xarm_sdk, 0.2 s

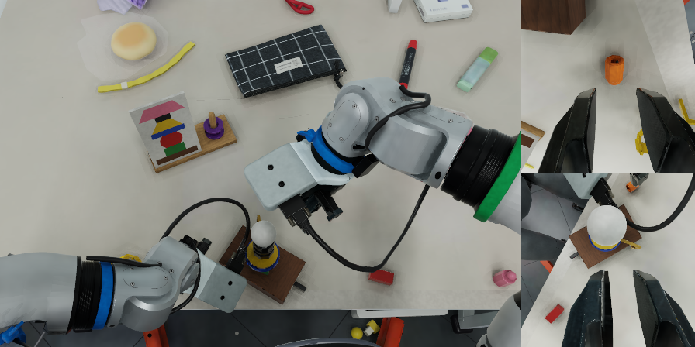R 252 -30 203, -13 39 -91, 93 37 3, 21. L 238 120 50, 24 4 -97, -79 59 -17, 29. Camera 76 32 671, 43 -7 -90, -15 -99 0
right.set_servo_cartesian([252.4, -30.2, 203.2, 178.2, -24.4, 112.4])
right.set_gripper_position(216)
left.set_servo_cartesian([237.9, 119.8, 50.2, -170.0, 10.1, -124.9])
left.set_gripper_position(295)

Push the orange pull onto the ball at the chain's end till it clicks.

right.set_servo_cartesian([257.6, -32.1, 187.8, 178.0, -35.3, 109.9])
right.set_gripper_position(203)
left.set_servo_cartesian([237.2, 119.4, 50.1, -169.8, 9.9, -124.9])
left.set_gripper_position(289)
